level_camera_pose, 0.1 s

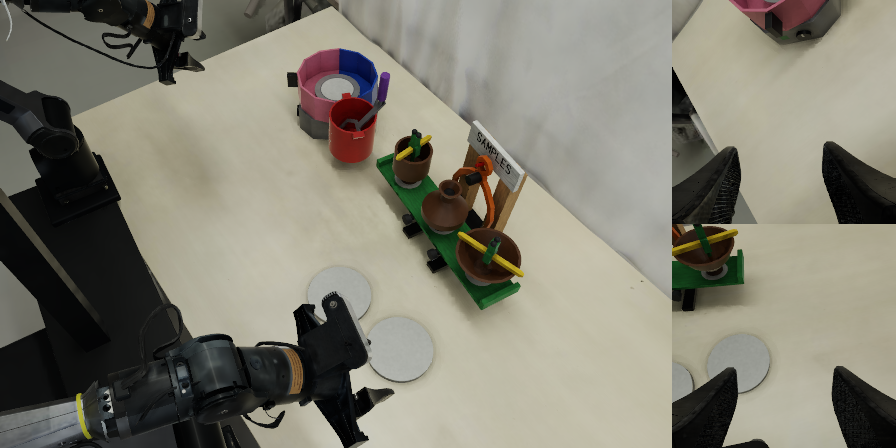R 44 654 242, 69 67 28, 36 1 -93, 59. L -242 654 823, 41 80 43, 1 47 -88, 52. Camera 870, 1 82 57, 100 -1 0
R511664311569567528536501407059 L440663456541580543501547412052

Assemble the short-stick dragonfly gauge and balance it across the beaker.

R511664311569567528536501407060 L437662454549577542521536409053
